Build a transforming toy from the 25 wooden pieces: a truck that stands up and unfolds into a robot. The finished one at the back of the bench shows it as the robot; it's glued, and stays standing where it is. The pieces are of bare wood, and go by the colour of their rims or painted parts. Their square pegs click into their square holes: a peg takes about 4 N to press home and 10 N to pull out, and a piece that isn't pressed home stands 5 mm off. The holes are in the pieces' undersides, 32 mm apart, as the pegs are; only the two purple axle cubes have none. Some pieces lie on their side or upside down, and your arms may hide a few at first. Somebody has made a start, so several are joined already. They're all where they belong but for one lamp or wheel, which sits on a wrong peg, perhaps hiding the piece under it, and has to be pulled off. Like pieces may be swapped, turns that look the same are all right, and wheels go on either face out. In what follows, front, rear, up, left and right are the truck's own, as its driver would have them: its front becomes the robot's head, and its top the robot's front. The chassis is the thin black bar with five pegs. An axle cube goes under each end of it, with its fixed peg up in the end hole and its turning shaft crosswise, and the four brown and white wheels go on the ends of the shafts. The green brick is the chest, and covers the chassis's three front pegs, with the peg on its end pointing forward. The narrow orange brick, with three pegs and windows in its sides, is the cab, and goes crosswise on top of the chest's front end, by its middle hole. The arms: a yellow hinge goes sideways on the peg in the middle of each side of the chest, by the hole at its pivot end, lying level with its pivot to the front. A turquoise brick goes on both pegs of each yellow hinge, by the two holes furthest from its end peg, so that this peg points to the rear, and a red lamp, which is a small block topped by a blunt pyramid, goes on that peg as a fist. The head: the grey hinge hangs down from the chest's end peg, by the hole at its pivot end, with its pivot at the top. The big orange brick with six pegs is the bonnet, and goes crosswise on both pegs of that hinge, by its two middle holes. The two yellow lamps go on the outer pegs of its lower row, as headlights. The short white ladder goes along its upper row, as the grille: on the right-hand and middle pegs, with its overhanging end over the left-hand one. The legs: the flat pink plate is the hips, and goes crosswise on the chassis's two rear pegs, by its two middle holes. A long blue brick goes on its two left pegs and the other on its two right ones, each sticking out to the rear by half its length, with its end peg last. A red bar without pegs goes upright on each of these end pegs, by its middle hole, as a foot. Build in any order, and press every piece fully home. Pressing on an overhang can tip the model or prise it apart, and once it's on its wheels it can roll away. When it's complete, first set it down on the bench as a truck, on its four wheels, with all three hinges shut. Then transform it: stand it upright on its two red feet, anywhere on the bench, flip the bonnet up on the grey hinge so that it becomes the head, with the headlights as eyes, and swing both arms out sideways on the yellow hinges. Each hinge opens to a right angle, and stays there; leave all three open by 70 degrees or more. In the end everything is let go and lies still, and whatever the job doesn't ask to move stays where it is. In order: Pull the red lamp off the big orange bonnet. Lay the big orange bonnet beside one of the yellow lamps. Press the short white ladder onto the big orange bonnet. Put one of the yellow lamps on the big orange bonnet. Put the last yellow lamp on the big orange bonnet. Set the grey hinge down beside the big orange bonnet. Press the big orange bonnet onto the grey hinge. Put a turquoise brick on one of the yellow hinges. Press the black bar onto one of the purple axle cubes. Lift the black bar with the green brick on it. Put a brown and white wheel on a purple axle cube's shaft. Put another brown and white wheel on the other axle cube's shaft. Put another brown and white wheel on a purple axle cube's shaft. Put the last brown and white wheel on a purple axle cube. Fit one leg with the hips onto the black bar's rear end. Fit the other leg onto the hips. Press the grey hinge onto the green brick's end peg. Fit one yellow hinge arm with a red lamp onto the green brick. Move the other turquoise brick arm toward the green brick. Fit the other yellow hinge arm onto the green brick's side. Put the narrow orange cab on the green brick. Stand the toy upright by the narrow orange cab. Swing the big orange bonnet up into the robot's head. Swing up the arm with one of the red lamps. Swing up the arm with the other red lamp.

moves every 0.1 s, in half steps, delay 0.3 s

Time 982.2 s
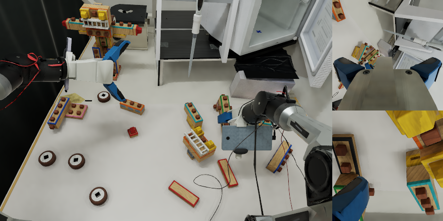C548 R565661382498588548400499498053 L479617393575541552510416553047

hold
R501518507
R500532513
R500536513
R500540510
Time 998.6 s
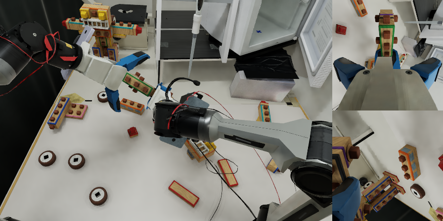C548 R499631383496559580452570446029 L485616376559570540547430554047

hold
hold
hold
hold
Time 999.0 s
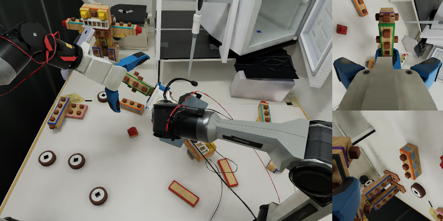C548 R498631384496558581454571447029 L485616376559571539548430554047

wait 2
L511512507
L521522514
L521522514
L519524518
L516522518502496499500
L515520516
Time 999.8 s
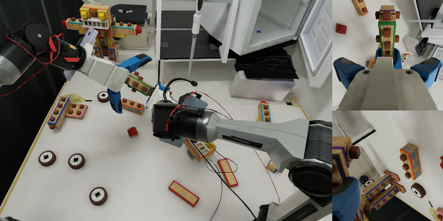C548 R498631384496558581454571447029 L487618376559571538548431554047

L511516514
L511514514
L511514514
L511514514
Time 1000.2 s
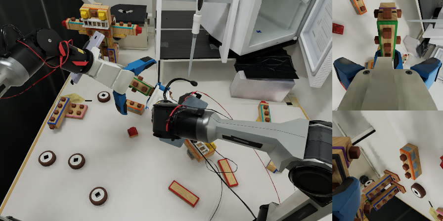C548 R498631384496558581454571447029 L489621378559571538548431554047

L510514513
L506510511
L503506508
L501504504
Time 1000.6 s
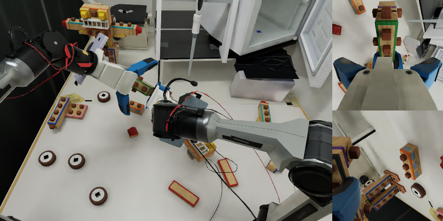C548 R498631384496558581454571447029 L491623379559571539548431554047

L501504504
L499502506
L499502506
L501500504
hold
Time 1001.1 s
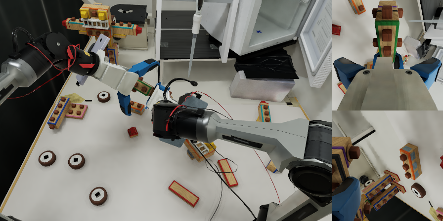C548 R498631384496558581454571447029 L492624380559571539548431554047

hold
hold
hold
L499500498500500500460
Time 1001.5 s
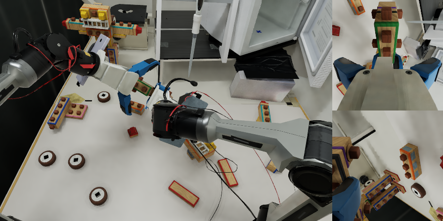C548 R498631384496558581454571447029 L492624381559571539547430554047

L499500498500500500460
L500500500500500500468
L500498500502500499471
L500498500502500499471
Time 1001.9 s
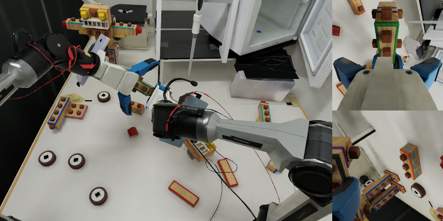C548 R498631384496558581453571447029 L492625381559571539547431554031

L500498500500500500471
hold
hold
hold
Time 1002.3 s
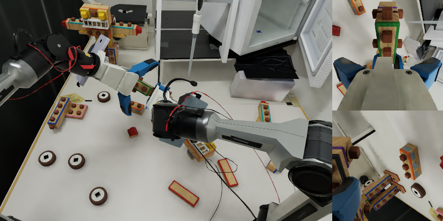C548 R498631384496558581453571447029 L492625381559571539547431554029

hold
R500500500500500500519
R500500500500500500519
R500500500500500500516
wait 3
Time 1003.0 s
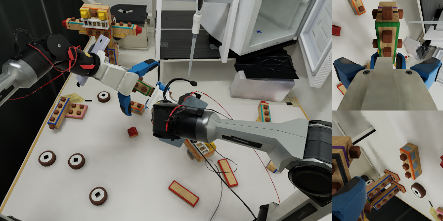C548 R498631384496558581453571447046 L492625380559571539547431554029

hold
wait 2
R502488480
R502474460
R506472459496510511500 L480488510503494498490
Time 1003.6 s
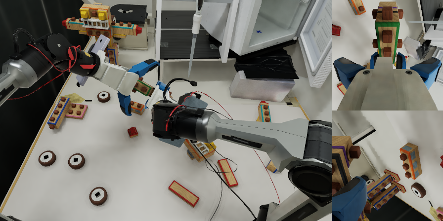C548 R498631384496558581453571447047 L492625380559571539547431554029

R521480468489524519500 L463476521505488496490
R524492486486530524500 L442462530509482495490
R523502497484530525500 L429450533511478494490
R520508502487526523500 L429448533512478496490
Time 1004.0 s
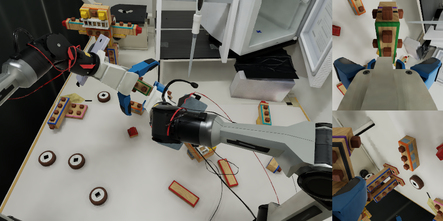C548 R496627379493557582453570447047 L491625381559571539547431554029

R518512506488526520500 L427446530512476496490
R519516508486526518500 L425444528513476494490
R517520509486526518500 L421438526513476494490
R515520506489520511500 L444452519512482496490
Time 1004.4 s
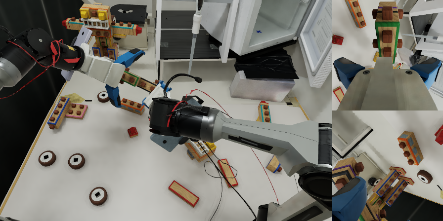C548 R498625378496562579435558451047 L481619386555568548539428557029

R512522503489520511500 L444450516512482496490
R511522504487520513500 L437446514512480496490
R511524504487524516500 L426438515515474496490
R511520504489518511500 L442450510513480497490
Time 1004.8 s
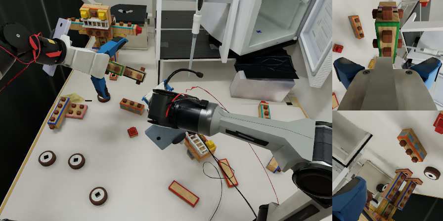C548 R499625380497565576424548456047 L470612389550565557532424557029

R508522501489518511500 L442446507515480496490
R506524501487520513500 L437440507516478495490
R503526500485522517500 L424434507516474495490
R506524501489518511500 L441448506515480496490
